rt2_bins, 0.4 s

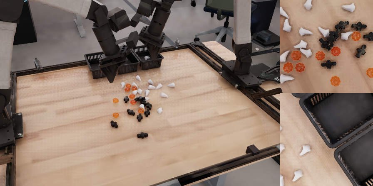R 164 -144 103, 20 27 -94, 82 -57 1, 42. L 66 76 99, -20 -31 -93, -88 47 4, 41. Camera -727 264 595, 77 -29 -57, -35 -94 0

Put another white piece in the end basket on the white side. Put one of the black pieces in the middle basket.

0 80 144 104 133 125 49 97 71 123 104 129 127 99 110
